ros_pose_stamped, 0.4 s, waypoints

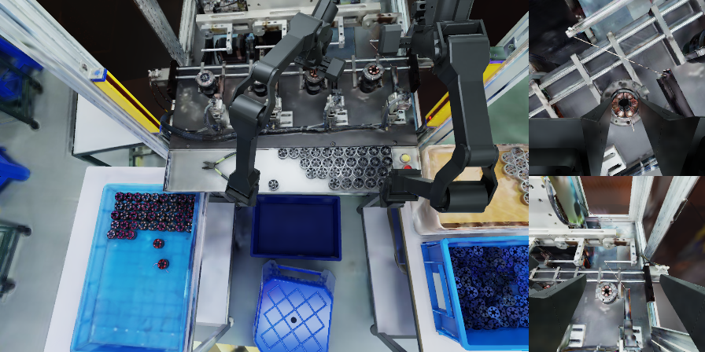R 349 -219 416, 76 2 -64, 2 -100 -1, 86. L 386 4 246, 25 -15 -96, -50 -87 0, 27. Camera -187 64 1022, 28 11 -95, 3 -99 -11
right_pose: {position: {x: 0.3493, y: -0.2190, z: 0.4160}, orientation: {x: -0.907, y: -0.006, z: -0.422, w: 0.006}}
right_gripper: {position: 0.0858}
left_pose: {position: {x: 0.3855, y: 0.0038, z: 0.2459}, orientation: {x: 0.956, y: -0.254, z: 0.141, w: 0.038}}
left_gripper: {position: 0.0270}

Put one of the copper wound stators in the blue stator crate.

right_pose: {position: {x: 0.3493, y: -0.2190, z: 0.4162}, orientation: {x: -0.906, y: -0.007, z: -0.422, w: 0.006}}
left_pose: {position: {x: 0.3869, y: 0.0029, z: 0.2775}, orientation: {x: 0.955, y: -0.255, z: 0.146, w: 0.040}}
left_gripper: {position: 0.0000}
